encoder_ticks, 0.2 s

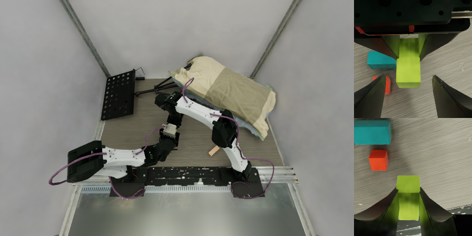R joints 53 127 118 -79 9 73, 253 42 108, 15 -7 -99, -34 -94 1, 24. L joints -70 74 22 28 -49 -17, 218 56 105, 91 -31 -29, -33 -94 -3, 55. Camera -110 12 854, 49 2 -87, -1 -100 -3
2650,3493,3393,1150,2155,2873,24,1248,2895,2294,2371,1492,1849,55

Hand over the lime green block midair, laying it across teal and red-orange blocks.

2650,3494,3393,1150,2155,2873,0,1265,2904,2295,2406,1514,1863,50
